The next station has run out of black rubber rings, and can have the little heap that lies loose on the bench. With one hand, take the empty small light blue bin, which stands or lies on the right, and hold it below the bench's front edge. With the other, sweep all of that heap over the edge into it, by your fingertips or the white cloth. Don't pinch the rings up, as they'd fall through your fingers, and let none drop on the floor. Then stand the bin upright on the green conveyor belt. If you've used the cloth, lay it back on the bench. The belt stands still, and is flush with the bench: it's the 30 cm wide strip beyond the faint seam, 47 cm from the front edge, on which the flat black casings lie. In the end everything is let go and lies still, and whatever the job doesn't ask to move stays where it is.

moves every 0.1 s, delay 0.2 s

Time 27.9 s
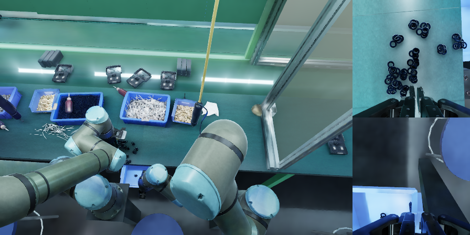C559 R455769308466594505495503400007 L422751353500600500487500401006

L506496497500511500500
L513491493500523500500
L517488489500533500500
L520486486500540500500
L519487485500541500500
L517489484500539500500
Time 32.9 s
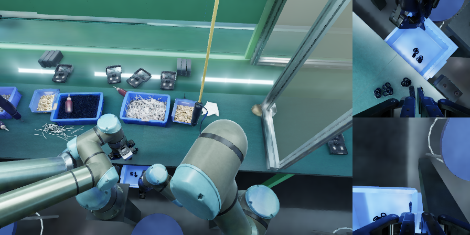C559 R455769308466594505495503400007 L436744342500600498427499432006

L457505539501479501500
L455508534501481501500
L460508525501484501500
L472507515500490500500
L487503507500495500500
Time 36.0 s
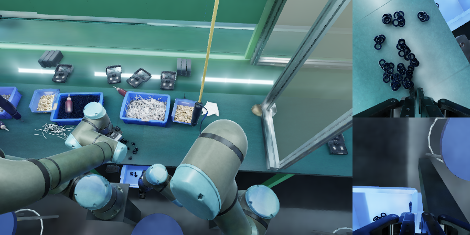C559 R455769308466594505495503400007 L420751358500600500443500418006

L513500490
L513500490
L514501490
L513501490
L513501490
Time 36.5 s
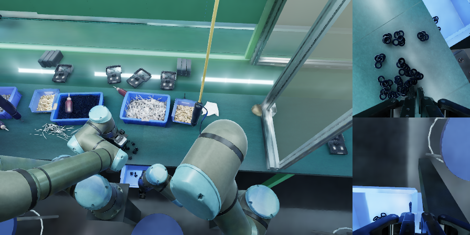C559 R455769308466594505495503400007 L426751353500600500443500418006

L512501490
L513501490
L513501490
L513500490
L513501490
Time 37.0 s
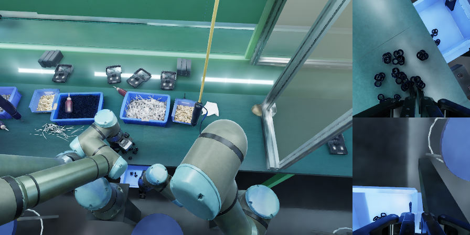C559 R455769308466594505495503400007 L432751349500600500443500418006

L513501490
L512501490
L512500490
L512501490
L509501493
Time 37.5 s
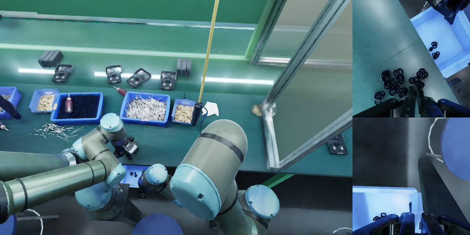C559 R455769308466594505495503400007 L438751345500600500443500418006

L507501495500506500500
L507501497500512500500
L509501496500518500500
L509501495500520500500
L509501494500521500500
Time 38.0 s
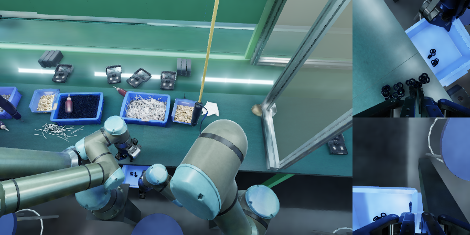C559 R455769308466594505495503400007 L443751342500600500434500425006

L509501493500522500500
L507501494500519501500
L506500494500516501500
L505501494500517501500
L507500493500520500500
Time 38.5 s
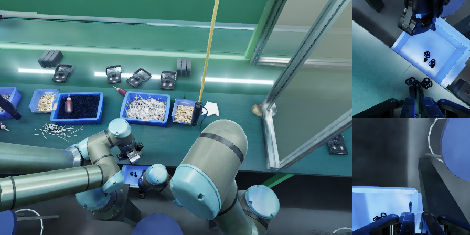C559 R455769308466594505495503400007 L446751340500600500414500449006

L506501492499522500500
L506501491499521500500
L505501490500521500500
L505501489500521500500
L503501489500514500500
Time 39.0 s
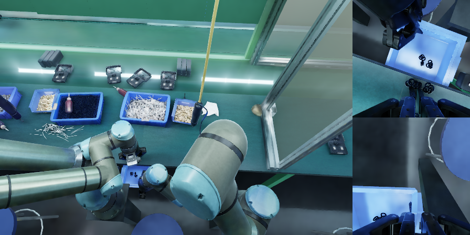C559 R455769308466594505495503400007 L450751336500600500402500479006

L501501490499506501500
L500501491
L499496498
L499491504
L498487509
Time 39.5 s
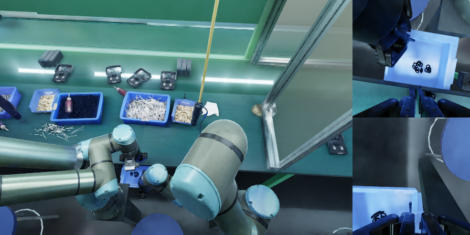C559 R455769308466594505495503400007 L451751333500600500400500491006

L498487509
L498487509
L499492505
L500497502
hold
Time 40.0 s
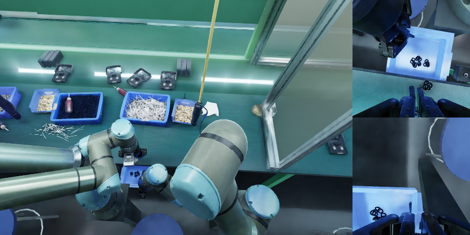C559 R455769308466594505495503400007 L450745337500600500400500491006

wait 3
L498500502500499500500
L496498509500496500500
L491496520500491500500
L487494531500487500500
L480495539500484500500
L473497544500482500500
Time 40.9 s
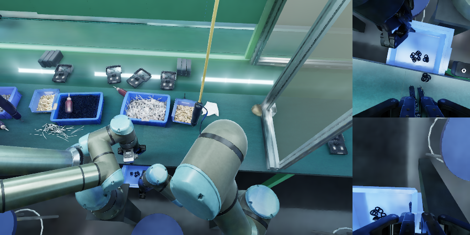C559 R455769308466594505495503400007 L448744342500600500402500482006

L465501547500480500500
L458504546500480500500
L455507542500482500500
L456508535501484500500
L462509527500488500500
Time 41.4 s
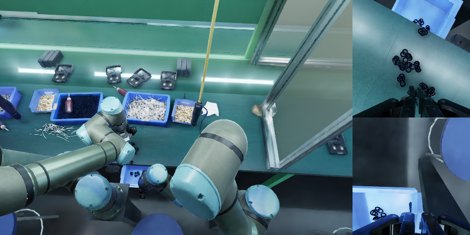C559 R455769308466594505495503400007 L433745363500600499411500454006

L474506517500492500500
L488503508500497500500
L497500502
hold
hold
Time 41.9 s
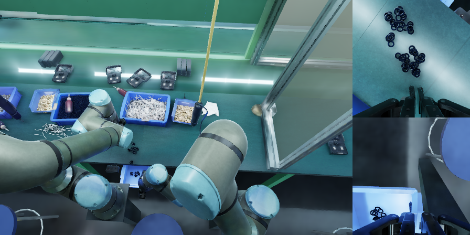C559 R455769308466594505495503400007 L423747371500600500417500444006

hold
L501505498
L503511497
L505516497
L504511498
L505505494
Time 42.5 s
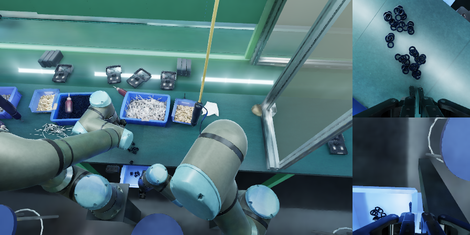C559 R455769308466594505495503400007 L423750370500600500417500444006

L507500490
L510500486
L510500486
L510500486
L509500487
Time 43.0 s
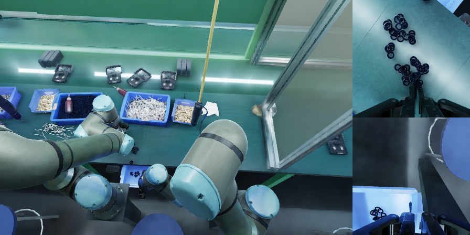C559 R455769308466594505495503400007 L427752366500600500417500444006

L510500487
L509500487
L510500487
L509500486
L510500486
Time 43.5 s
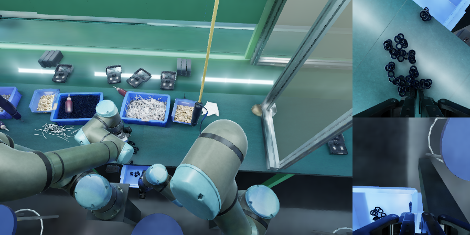C559 R455769308466594505495503400007 L431751360500600500417500444006

L509500486
L510500487
L509500486
L510500486499500500500
L509500486
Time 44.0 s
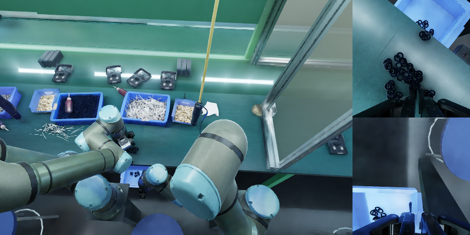C559 R455769308466594505495503400007 L435751353500600500417500444006

L510500487
L509500487
L510500487
L509500486
L510501486
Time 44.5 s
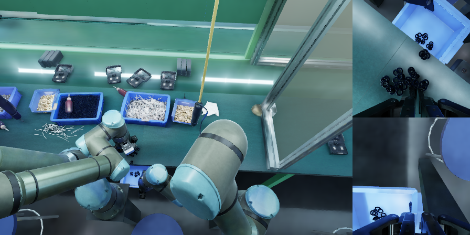C559 R455769308466594505495503400007 L439751347500600499417500444006

L509501486
L510500486
L509500487
L509500487
L509501487
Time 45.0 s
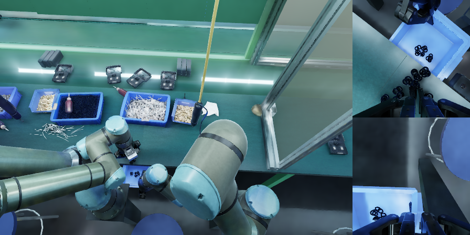C559 R455769308466594505495503400007 L443751341500600499417500444006

L509500486
L509500487
L508500488
L508500489
L507500490499500500500
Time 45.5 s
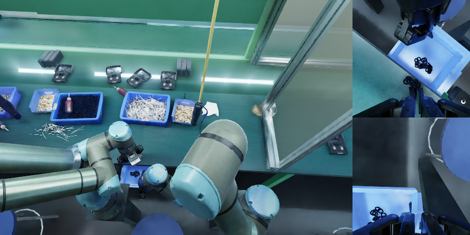C559 R455769308466594505495503400007 L447751335500600499417500444006

L506500491
L505501493
L501495498
L496491504
L494486508501500500500
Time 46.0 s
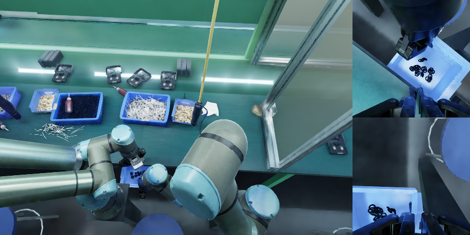C559 R455769308466594505495503400007 L450751332500600498417499444006

L495486508
L496486508
L497491505
L499496502
hold
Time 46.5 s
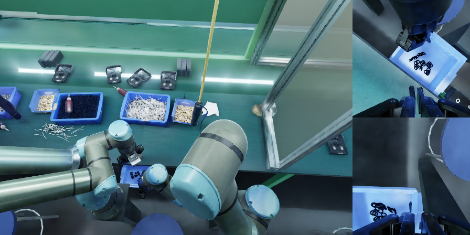C559 R455769308466594505495503400007 L447746335500600499417500444006

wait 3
L500499502
L501498505501502500500
L501496511501505500500
L502495517501508500500
L501494523500510500500
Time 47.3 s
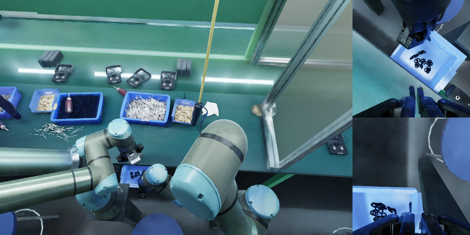C559 R455769308466594505495503400007 L448745336500600500416500446006

L500495527500511500500
L499497532500513500500
L497500536500513500500
L494502538499514500500
L491505538499513500500
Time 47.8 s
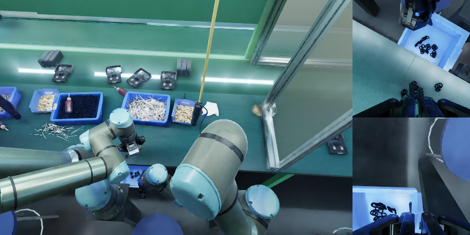C559 R455769308466594505495503400007 L448743349500600500407500462006

L489507537500513500500
L488509534500511500500
L487509529500509500500
L489509522500507500500
L493506514500504500500
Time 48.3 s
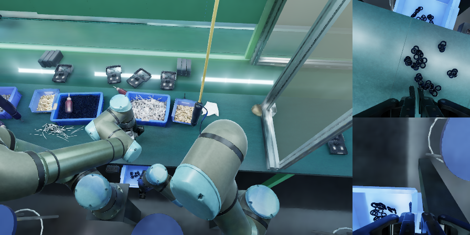C559 R455769308466594505495503400007 L444746365500600500402500480006

L497503507
L499500502
hold
hold
hold
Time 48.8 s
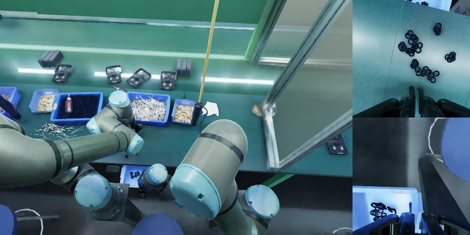C559 R455769308466594505495503400007 L442747369500600500401500484006

hold
L502506499
L505511497
L506516496
L504511497
L503506492
L503501487
L503500483
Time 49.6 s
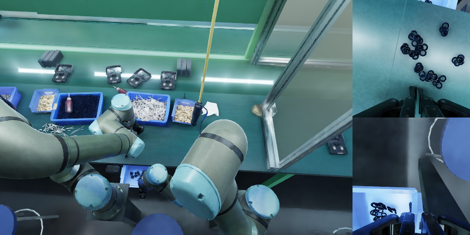C559 R455769308466594505495503400007 L444751368500600500401500483006

L503500484
L503501483
L503501483
L502501483
L503500484
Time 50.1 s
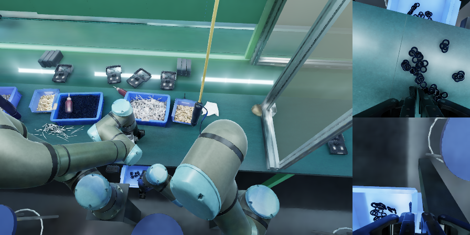C559 R455769308466594505495503400007 L446752360500600500401500484006

L503500483
L503500483
L502501483
L502501484
L503500484
